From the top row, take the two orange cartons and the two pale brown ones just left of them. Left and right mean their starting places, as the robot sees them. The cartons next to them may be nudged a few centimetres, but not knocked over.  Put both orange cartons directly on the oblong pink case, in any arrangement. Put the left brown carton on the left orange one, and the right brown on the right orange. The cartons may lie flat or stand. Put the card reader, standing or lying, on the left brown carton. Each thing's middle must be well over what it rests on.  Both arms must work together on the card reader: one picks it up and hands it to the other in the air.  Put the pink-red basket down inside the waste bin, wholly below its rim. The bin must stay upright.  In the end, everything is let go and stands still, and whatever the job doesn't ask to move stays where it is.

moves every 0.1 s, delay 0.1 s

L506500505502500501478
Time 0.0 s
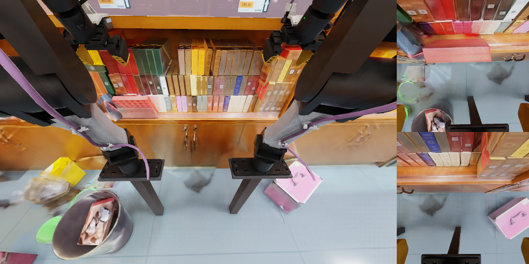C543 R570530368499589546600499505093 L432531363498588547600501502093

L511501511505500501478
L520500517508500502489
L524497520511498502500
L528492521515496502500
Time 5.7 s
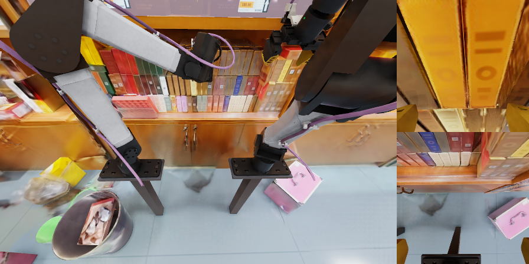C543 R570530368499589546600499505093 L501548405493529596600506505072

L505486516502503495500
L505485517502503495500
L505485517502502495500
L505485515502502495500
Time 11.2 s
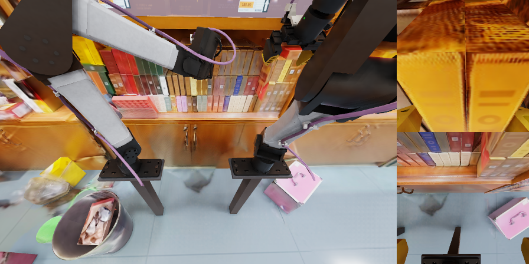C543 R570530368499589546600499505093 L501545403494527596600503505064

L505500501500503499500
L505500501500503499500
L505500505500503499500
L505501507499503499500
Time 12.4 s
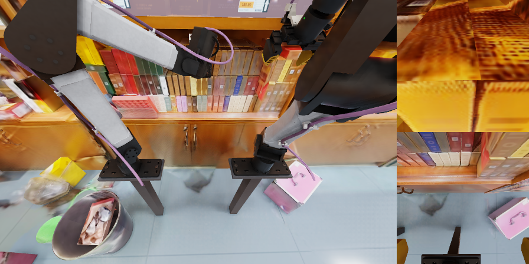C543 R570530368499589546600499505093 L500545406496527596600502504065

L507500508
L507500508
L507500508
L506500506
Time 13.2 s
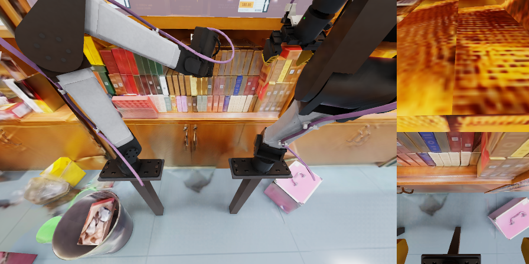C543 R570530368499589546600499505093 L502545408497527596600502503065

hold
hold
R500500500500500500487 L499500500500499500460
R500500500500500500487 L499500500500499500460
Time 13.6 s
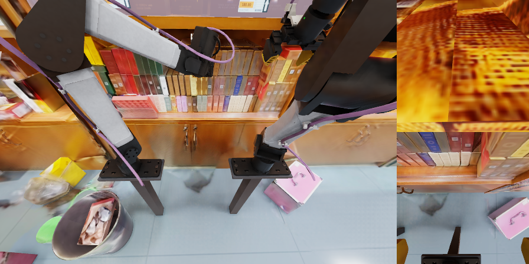C543 R570530368499589546600499505090 L502545408497527596600502503057

R500500500500500500493 L500500500500500500460
L500501500500500500460
L500501500500500500460
hold
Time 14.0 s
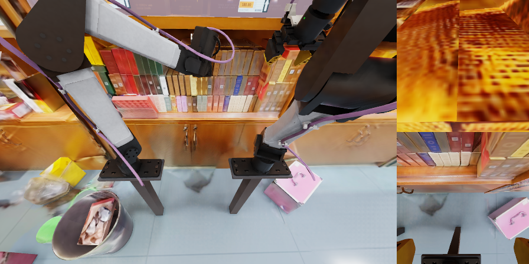C543 R570530368499589546600499505081 L502545408497527596600502503050

L500500489
L500499477
L500498463
L498498451
L495497451
L491490454
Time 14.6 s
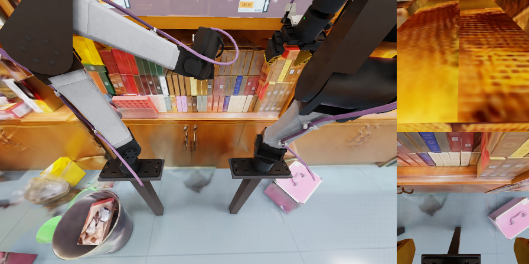C543 R570530368499589546600499505081 L504545400499528596600502501049

L489482456500497499490
L488480462500496499490
L487474464500496498490
L487468466499496497490
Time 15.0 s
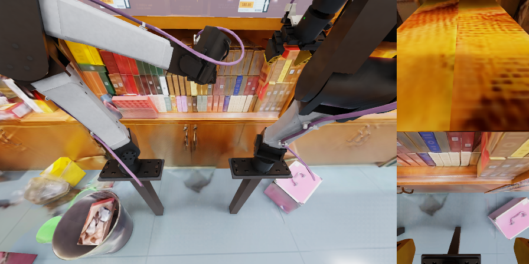C543 R570530368499589546600499505081 L505544389500530595600504499049

L486465463499496496490
L484464461500497495490
L480464458500498494490
L476464456501499493490
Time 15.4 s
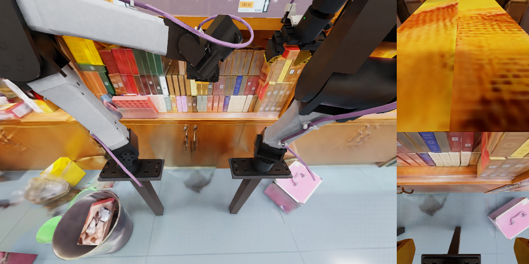C543 R570530368499589546600499505081 L506540378501537593600504497049

L471465456502501494490
L466468456503503495490
L466471465504503495490
L461474469504504497490
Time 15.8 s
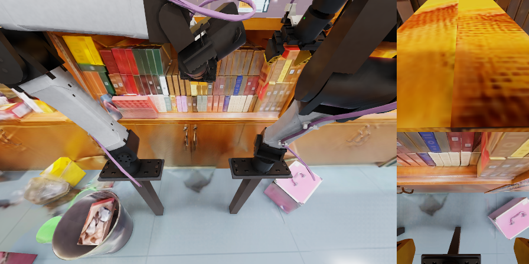C543 R570530368499589546600499505081 L504536365507542591600501492049

L458477471504506498490
L456479473505507499490
L462485471505511500490
L469491471505515501490
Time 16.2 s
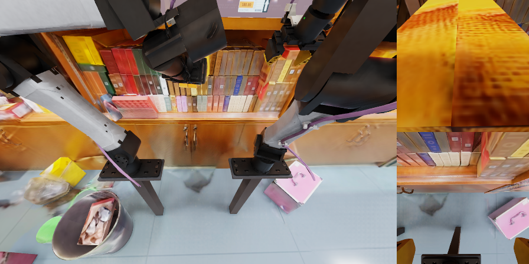C543 R570530368499589546600499505081 L496533352521546586598497478049

L482503472506517504490
L493513474507519506490
L492512488509511506490
R499507504 L498515498512506504490
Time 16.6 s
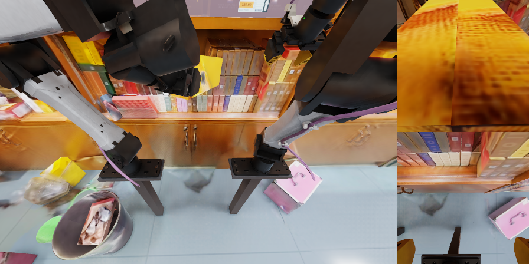C543 R570530368499589546600499505081 L495537339538550577590498457049

R498513508499501501500 L504515503514504502490
R497516510 L509516504516504500490
R494520513499504501500 L513517503517503498490
R492525515498506502500 L516517504518502496490
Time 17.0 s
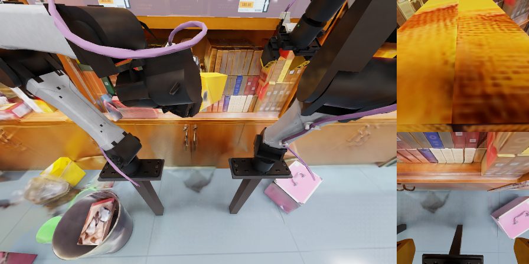C543 R569535370496590543600501506081 L497548337539552576586507450049

R492524514498507502500 L515513505518501496490
R487521509496510503500 L514514506521500495490
R481520506493511504500 L513514507522499493490
R480518503491511505500 L510510508522498493490
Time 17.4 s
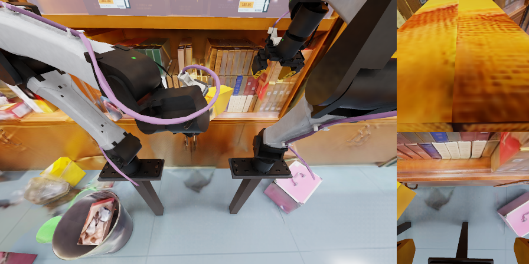C543 R565542372495592539600504505081 L501559336541551576584513446049

R476517498489514506500 L508509507522498492490
R471514493489516507500 L507507506523498490490
R478510492492513505500 L503497507521497490490
R478509490491515505500 L501493508519496490490
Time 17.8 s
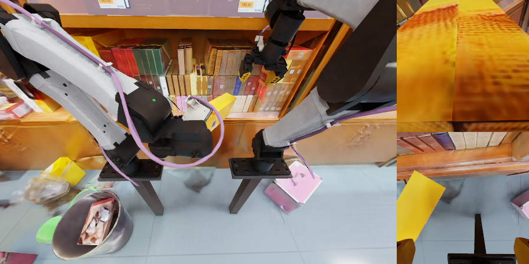C543 R553547372490595530599511498081 L505573335542545579581520445049

R475510489490517505500 L500489508519496489490
R465509486489517506500 L497486508519496490490
R464508485489519507500 L495484509517496493490
R467505482490521508500 L495478509515496492490
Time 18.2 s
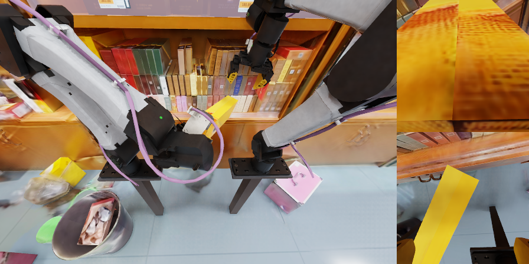C543 R542549370486596525598517489081 L506577335544541580581521445049

R469502480491522508500 L494476510515496492490
R472501477491522508500 L492477510516495493490
R477501478492520507500 L491478511516495494490
R484501481493518505500 L491478510515495494490
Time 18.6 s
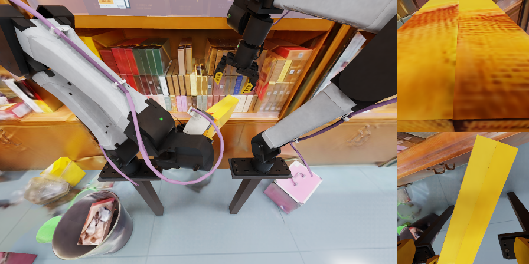C543 R530549365481596520593524474081 L507577334545539581581520445049

R488502483493516503500 L492480510513495495490
R491502484493513502500 L494481508511496495490
R494503486493511500500 L495484507509496496490
R496503488493509499500 L496488506507497497490
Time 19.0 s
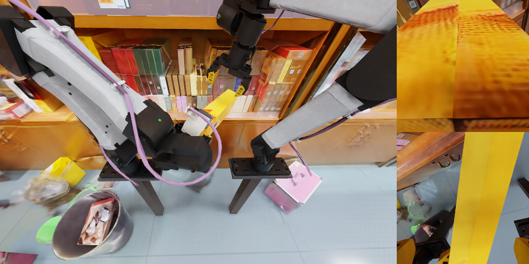C543 R525549360479596517589526462081 L506574336544532584582522448049

R497503489494508499500 L496492505506498498490
R498503489493507498500 L497495504504498499490
R498503489493506497500 L498497502
R497503490492505496500
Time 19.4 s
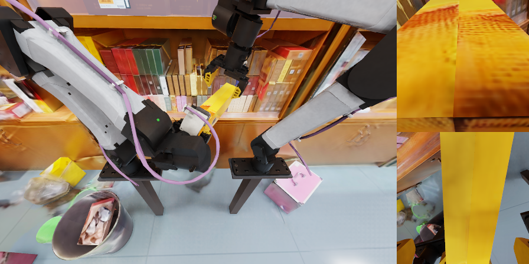C543 R522550359478596515586526457081 L505572337543527586584522451049

R499502491493504496500
R502499492495504497500
R503495493497503498500
R504495494498502498500
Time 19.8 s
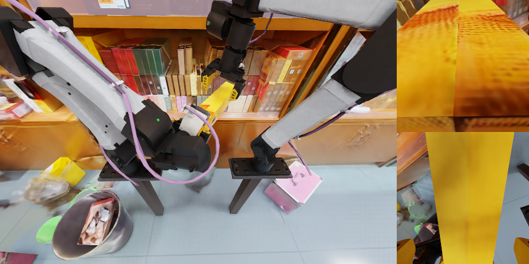C543 R521552358481598511586522453081 L505571337543526587584522451049

R504494494
R504495494 L502500499
R504496495 L502500499
R503499497 L502500499
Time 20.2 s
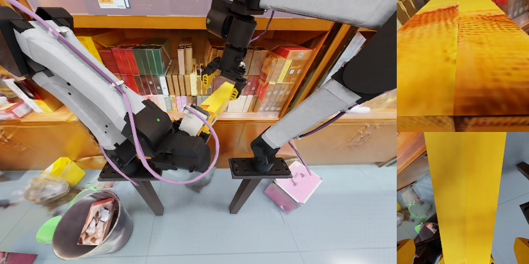C543 R521551357481598510585521452081 L505571337543526587584523452049

R503500499 L502499499
L502499499
L502499499
L502499499
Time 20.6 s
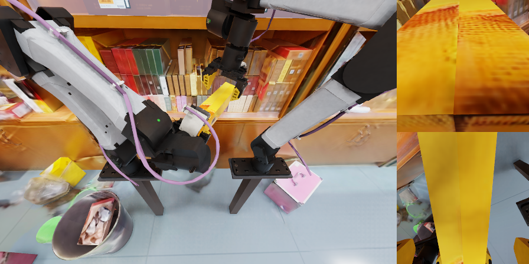C543 R522551356483598509585519451081 L505571337543526587584523452049

hold
hold
hold
hold
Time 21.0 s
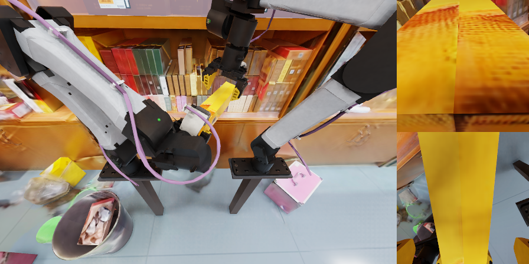C543 R522551356483598509585519451081 L505571337543526587585523452049

R498508502
R496515503
R496520503
R496521502
R495517503
R495515503
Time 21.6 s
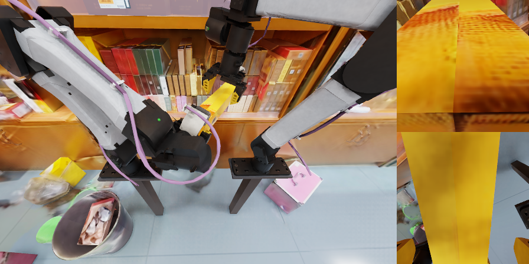C543 R522555356485599508586517451081 L505571337543526587585523452049

R495515502501499502500
R496515502
R496514502
R496514501
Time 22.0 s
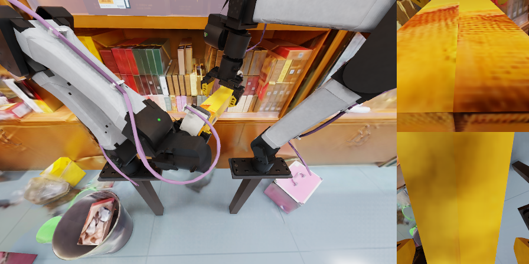C543 R521558357485598508586517451081 L505571337543526587584523451049

R496511501
R497508500
R497506500
R498506499
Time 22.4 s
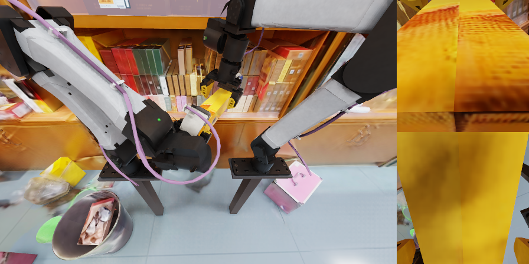C543 R520560357484598508586518452081 L505571337543526586584523451049

R499506498
R499506498
R499504498
R498501499
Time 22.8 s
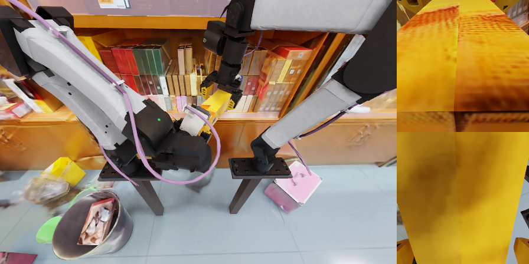C543 R520561357484598508586518452081 L505571337543526586584523451049

hold
R499499499500499501460
R499500499499500500460
R500500499499500500460
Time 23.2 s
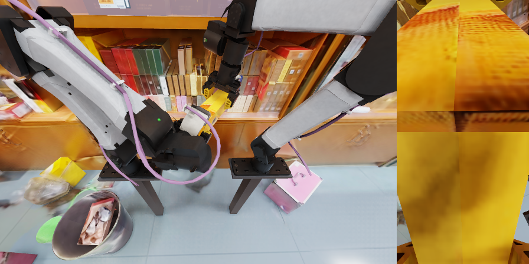C543 R520561357483598509586519452056 L505571337543526586584523451049

R500500499499500500460
R500500499499500500460
R500500499499500500460
hold
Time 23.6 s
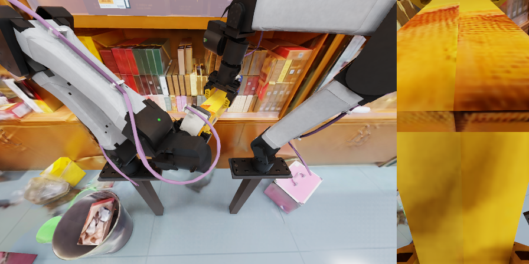C543 R520561357483598509586519452050 L505571337543526586584523451049

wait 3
L500500500500500500540
L500500500500500500540
L500502500499501501536
L498509499497502503506
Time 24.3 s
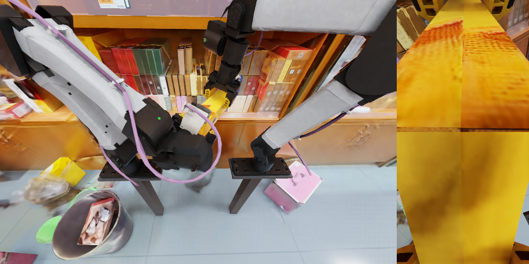C543 R520561357483598509586519452050 L506569337542523588586522453088

L498511499497502503500
L498511499497502503500
L498511499497502503500
L498510499497502503500
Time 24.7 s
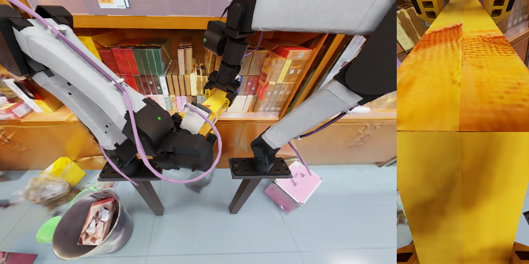C543 R520561357483598509586519452050 L506569337542522588586522453092

R506500510 L495506494497501503500
R512499520 L493501488
R524497526502498498490 L492498485
R531493527505495496490 L491495486
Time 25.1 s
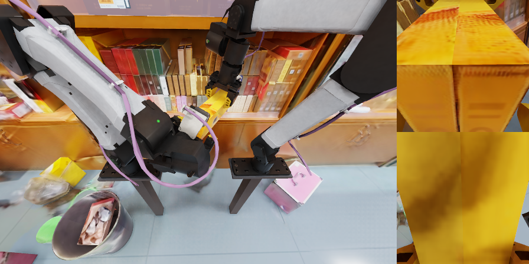C543 R523562360484598508584518449050 L505571334545526586584522450092

R528489522507493496490 L489494492
R532484514509490493490 L489494496501497501500
R537480508511489490490 L490494498502497501500
R544477504513489487490 L493494497502498501500
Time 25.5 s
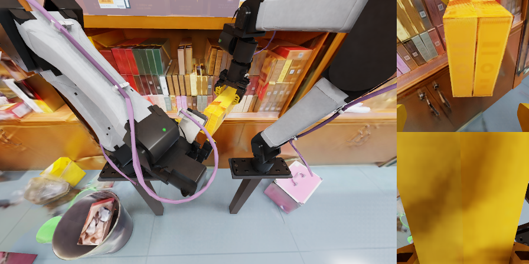C543 R531563366487599509586516452050 L503570331544527586584520450092

R549471499515490485490 L495494498502499502500
R550469495516490483490 L496494499502499502500
R547470494516490483490 L497494499502499503500
R547470492515491482490 L498494500502499502500
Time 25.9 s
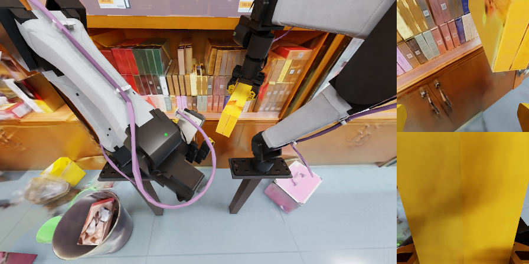C543 R544558365496598518591511460050 L502570330544527586585519451092

R548470491515491481490 L499494501502499503500
R548470492514492480490 L499494502503499503500
R547468489515493479490 L498493504503498503500
R546467487514494478490 L498492506502498502500
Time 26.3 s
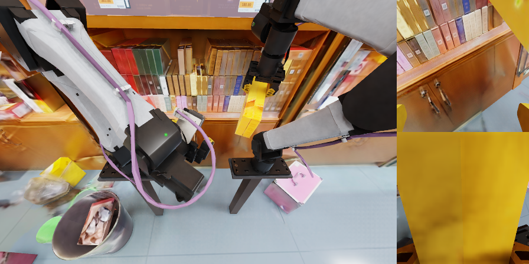C543 R556552361507596528594503466050 L502570330544527586585518451092

R544467486514494478490 L498491506502498502500
R535473487514499482490 L497490509502497502500
R525480487512503486490 L497490511502497501500
R506493495508506494490 L497489512502496501500
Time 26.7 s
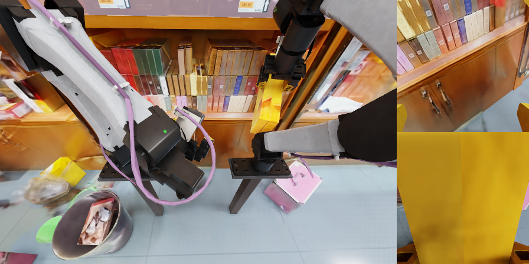C543 R565546357515590541595499468050 L501569331542527586586518452092

R493504503504510501490 L497489513501496500500
R482513507501514507490 L496490514501496500500
R476519510499518512490 L496489514501495500500
R472520511500522514490 L495490515501495500500
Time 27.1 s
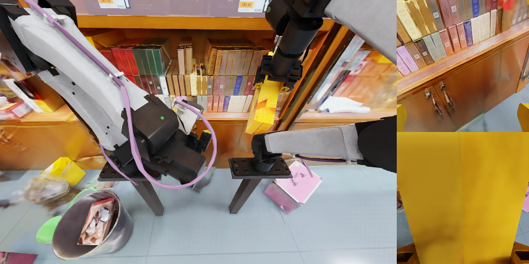C543 R560547356513590543594503466050 L500566335539527588588515456092

R469518513502524516490 L494491516502495501500
R466517515504526518490 L494490517501495500500
R464517518505528519490 L494490518501494500500
R467519520503529519490 L494491518501494501500
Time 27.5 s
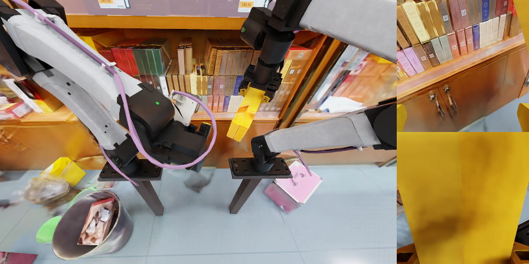C543 R550555356508594533586510451050 L499563339535528589591512460092

R470520520501529518490 L494492517501494501500
R486521520498528516490 L494491517501494501500
R498522519495527514490 L495491517501494501500
R517519516494523510490 L495492516500495501500
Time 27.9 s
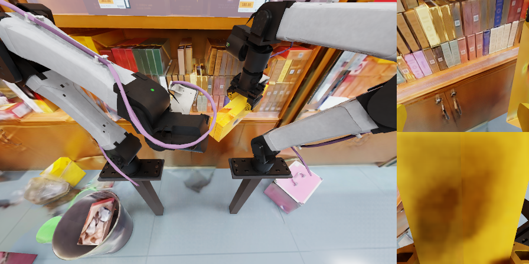C543 R543564359502597524569516430050 L497560344530527592594510467092

R528517514493518507490 L496492516500495501500
R524511510496510504490 L497494512500496501500
R526509507497504503490 L498495511500496501500
R529509505497500502490 L499495512500496501500
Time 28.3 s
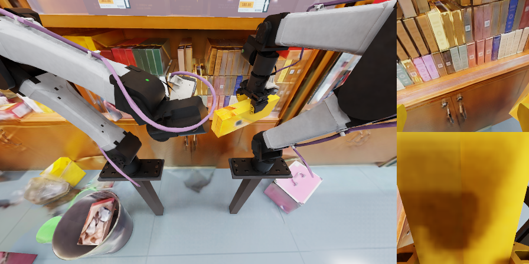C543 R552569362501599514549512413050 L495558349525527593595510472092

R529509504497500501490 L498494512500496500500
R533511503496498500490 L499493512500496499500
R534511502496496500490 L499493512499496499500
R534511502497496500490 L499493512499496499500
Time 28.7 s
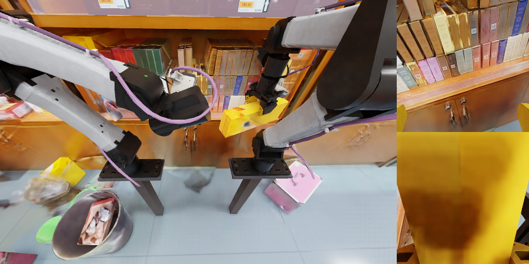C543 R562572363499600509543508410050 L495556352521528594596510476092

R536512500498495499490 L500492513499496499500
R537513499498494500490 L501490513499496498500
R541514499498494500490 L501490513499496498500
R542516499498493500490 L502488513500496497500
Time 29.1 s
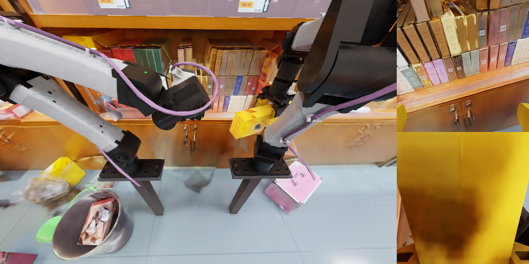C543 R573575363498600505540506408050 L493556356517529594597510480092

R541517499499492500490 L502486514500496496500
R541517499499492500490 L503484515500496495500
R528512500500493499490 L503486511500497495500
R528512500501492499490 L504485511500497495500
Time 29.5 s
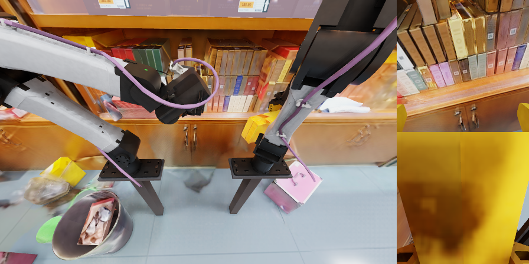C543 R588581361496600501540502408050 L492555360512529595598511485092

R532513499501493499490 L504483512500497495500
R541517497500495499490 L504482516500496495500
R532513498500495498490 L505483512500497494500
R533511500501494497490 L506484512500498495500
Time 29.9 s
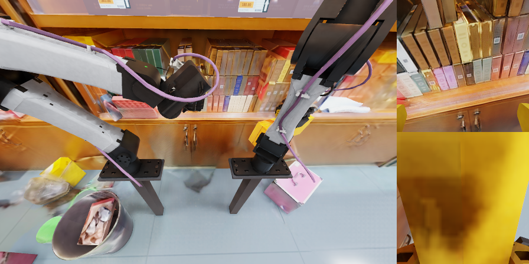C543 R595586360494600500541502409050 L491553363509529595599511488092

R536511499502493496490 L506484513500498495500
R544515496501494497490 L505483516500497495500
R536509499501495497490 L506484513500498495500
R538509500501494495490 L507484513501498495500
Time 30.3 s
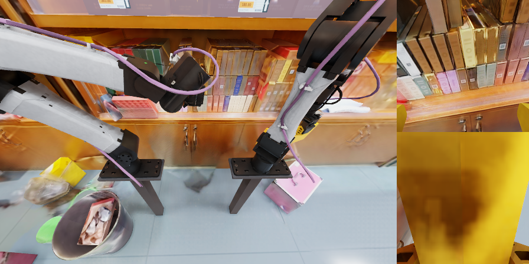C543 R604593358492600499543503410050 L490552367506530595599509491092

R540510499501494495490 L507485514501498495500
R545516495501494496490 L506484517501497495500
R537511495500496496490 L506485514501498495500
R536512495500494495490 L507484514501499495500
